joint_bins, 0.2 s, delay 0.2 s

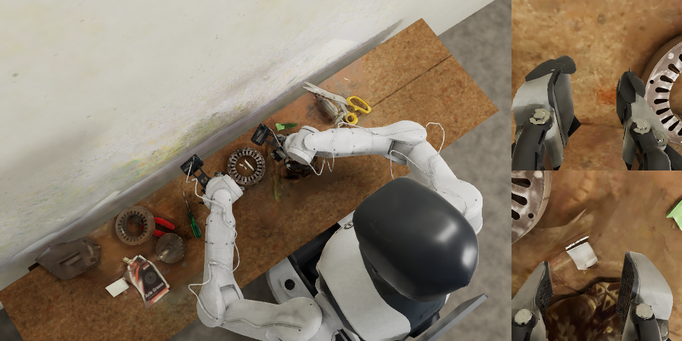R joints -33 -68 24 -92 -43 35 78, 457 -33 65, 33 16 -93, 42 -91 0, 49. L joints 47 -55 -48 -96 45 44 -77, 496 219 89, 40 0 -92, 11 -99 5, 28. Camera 251 209 1456, 13 -10 -99, -58 -81 0

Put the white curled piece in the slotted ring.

135 130 117 130 140 132 119 106 138 145 107 138 109 104 136 95
